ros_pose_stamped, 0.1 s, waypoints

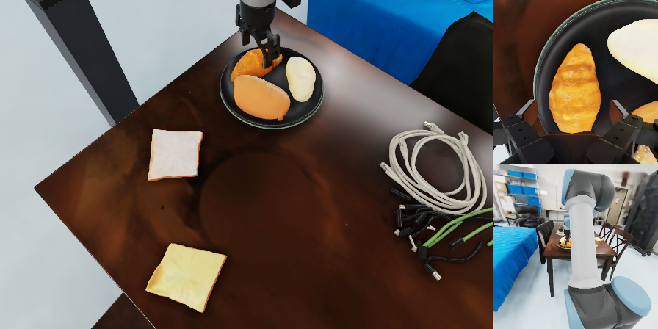R 696 168 66, 0 0 -100, 97 -26 0, 85. Camera 1078 -294 652, -30 33 -89, 75 67 0
pose: {position: {x: 0.6957, y: 0.1676, z: 0.0663}, orientation: {x: 0.793, y: 0.609, z: -0.001, w: 0.001}}
gripper: {position: 0.0849}

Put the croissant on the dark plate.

pose: {position: {x: 0.6534, y: 0.1573, z: 0.1703}, orientation: {x: 0.795, y: 0.607, z: -0.003, w: 0.002}}
gripper: {position: 0.0850}
